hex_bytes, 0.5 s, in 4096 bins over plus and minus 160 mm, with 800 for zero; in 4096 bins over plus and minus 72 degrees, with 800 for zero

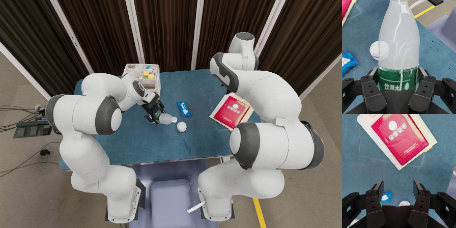R 277 816 640, -1 100 0, 25 1 -97, 50. L -83 988 554, 55 77 -33, -53 2 -85, 61. Camera 1118, -2 86 51, 100 2 0

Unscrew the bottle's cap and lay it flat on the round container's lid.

1DF5B87BA8018027FB6AB7645277A8996A936D2C0A
